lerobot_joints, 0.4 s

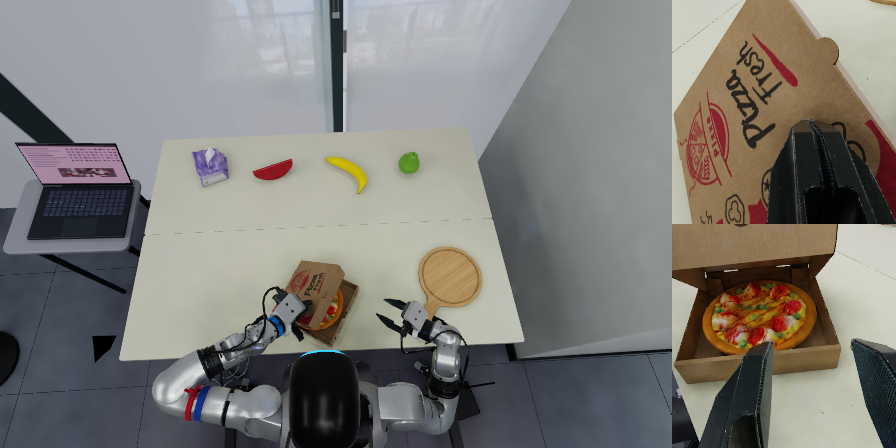R joints 4 -29 -35 -39 26 44 72, 216 -148 144, 56 79 -25, 81 -59 -2, 39. L joints -67 94 -62 -50 -93 22 12, 244 43 149, 54 -67 -51, -80 -60 -5, 0. Camera 27 -24 1062, 43 -2 -90, -8 -100 -2
{"right_j1.pos": 3.8, "right_j2.pos": -28.7, "right_j3.pos": -35.2, "right_j4.pos": -39.2, "right_j5.pos": 26.0, "right_j6.pos": 43.5, "right_j7.pos": 71.7, "right_grip.pos": 48, "left_j1.pos": -66.9, "left_j2.pos": 93.9, "left_j3.pos": -61.6, "left_j4.pos": -50.2, "left_j5.pos": -92.7, "left_j6.pos": 22.3, "left_j7.pos": 12.4, "left_grip.pos": 0}

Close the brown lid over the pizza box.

{"right_j1.pos": 3.8, "right_j2.pos": -28.7, "right_j3.pos": -35.2, "right_j4.pos": -39.2, "right_j5.pos": 26.0, "right_j6.pos": 43.5, "right_j7.pos": 71.7, "right_grip.pos": 49, "left_j1.pos": -64.7, "left_j2.pos": 71.9, "left_j3.pos": -63.3, "left_j4.pos": -49.6, "left_j5.pos": -100.6, "left_j6.pos": 33.8, "left_j7.pos": 37.1, "left_grip.pos": 0}
